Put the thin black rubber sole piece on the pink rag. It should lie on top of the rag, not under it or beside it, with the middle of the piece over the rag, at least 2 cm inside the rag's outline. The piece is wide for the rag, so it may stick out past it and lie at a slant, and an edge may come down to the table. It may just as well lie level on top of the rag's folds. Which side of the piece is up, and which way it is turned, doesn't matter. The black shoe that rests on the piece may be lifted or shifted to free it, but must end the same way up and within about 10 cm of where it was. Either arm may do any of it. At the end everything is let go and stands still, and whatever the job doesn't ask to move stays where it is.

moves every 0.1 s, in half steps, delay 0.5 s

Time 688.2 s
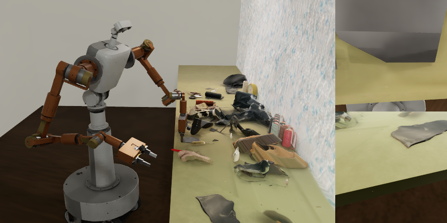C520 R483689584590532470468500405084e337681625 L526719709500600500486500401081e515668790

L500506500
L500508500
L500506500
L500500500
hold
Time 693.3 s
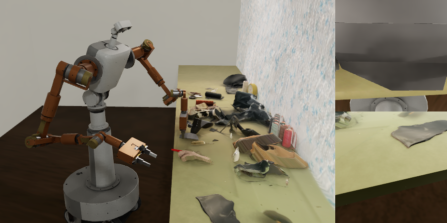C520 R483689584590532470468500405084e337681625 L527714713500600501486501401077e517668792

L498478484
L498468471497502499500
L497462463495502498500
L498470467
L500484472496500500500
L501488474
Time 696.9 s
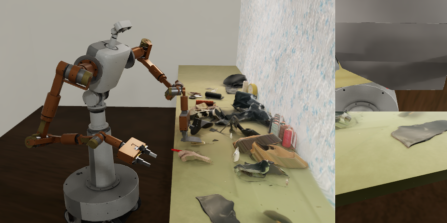C520 R483689584590532470468500405084e337681625 L527701670504599489482490402077e518643761

L501498478497500499500e501476487
L499500479e505476490
L504502475
L502500471497502499500
L498500471
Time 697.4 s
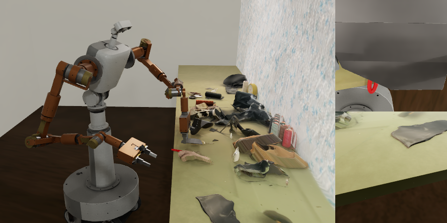C520 R483689584590532470468500405084e337681625 L528701662505599487481488402077e517638756

L500502472
L499502475497500499500
L499500479e498480488
L500506483e498478488
L503508486497502499500
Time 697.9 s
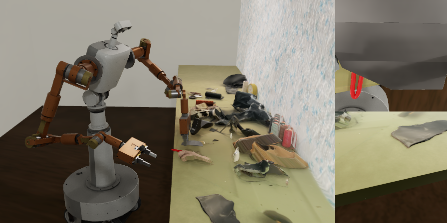C520 R483689584590532470468500405084e337681625 L528701656506599485481486403077e515633750

L499510485
L500512487
L498508488
L498508490
L499508492e495488493
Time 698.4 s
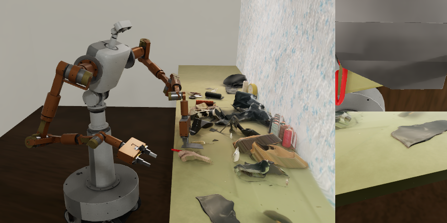C520 R483689584590532470468500405084e337681625 L528702650506598483480485403077e511628745

L499506492497500499500e500488494
L504504492
L502506495
L499506496
L499506496
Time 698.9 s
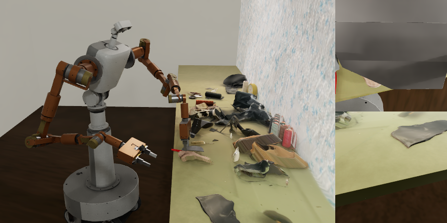C520 R483689584590532470468500405084e337681625 L528706647506598483480484403077e506627742

L500508496
L500508496
L500506496
L501506497
L501506497
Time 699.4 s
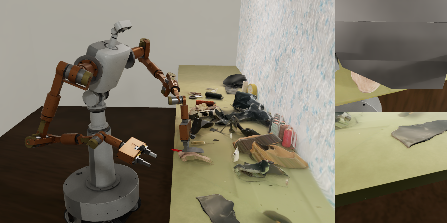C520 R483689584590532470468500405084e337681625 L528707645506598482480483404077e505625740

L500508496
L500506496
hold
hold
hold
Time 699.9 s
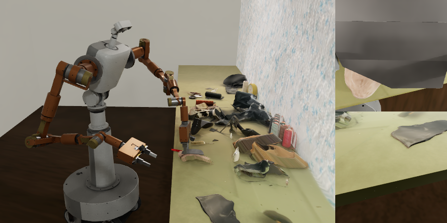C520 R483689584590532470468500405084e337681625 L528709644506598481480483404077e503622738

hold
hold
hold
hold
hold
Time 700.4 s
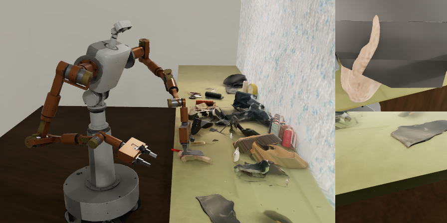C520 R483689584590532470468500405084e337681625 L528710644506598481480483404077e502620737

hold
hold
hold
hold
hold
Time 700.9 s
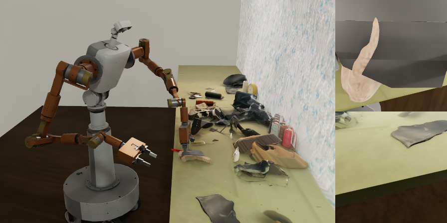C520 R483689584590532470468500405084e337681625 L528710644506598481480483404077e502619736

Le503508503
L500500500500500500514
L500500500500500500507
hold
hold
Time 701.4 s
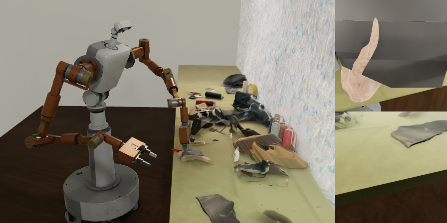C520 R483689584590532470468500405084e337681625 L528710644506598481480483404077e502619736

hold
hold
hold
hold
hold
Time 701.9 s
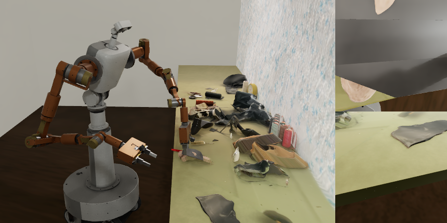C520 R483689584590532470468500405084e337681625 L528710644506598481480483404084e504617737

hold
L498484505
L495470510
L488450519
L482432526
L468422535
L455420540
L453420541
L449418542
L456428537e529460528
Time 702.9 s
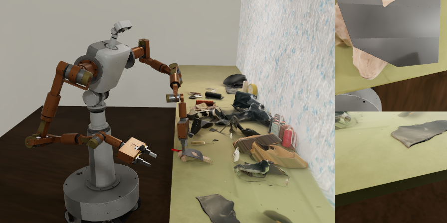C520 R483689584590532470468500405084e337681625 L524700647506598482480483404084e515607742

L461436533e523474523
L468454524
L478470516
L488484509
L498494501
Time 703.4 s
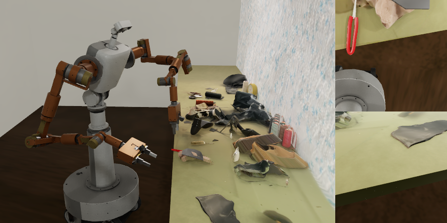C520 R483689584590532470468500405084e337681625 L511678658507598481479483404084e528589750

hold
hold
hold
hold
hold
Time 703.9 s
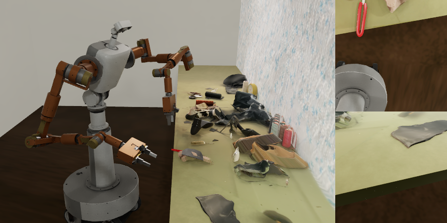C520 R483689584590532470468500405084e337681625 L506672662507598481479483404084e530585753

hold
hold
hold
hold
hold
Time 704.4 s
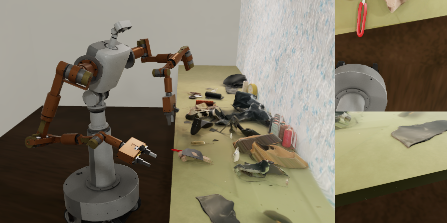C520 R483689584590532470468500405084e337681625 L506672662507598481479483404084e530585753

hold
hold
hold
hold
hold
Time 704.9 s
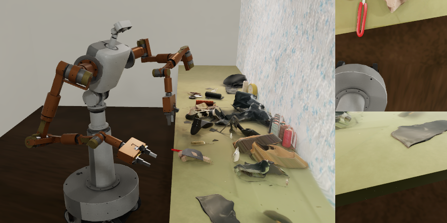C520 R483689584590532470468500405084e337681625 L506672662507598481479483404084e530585753

done
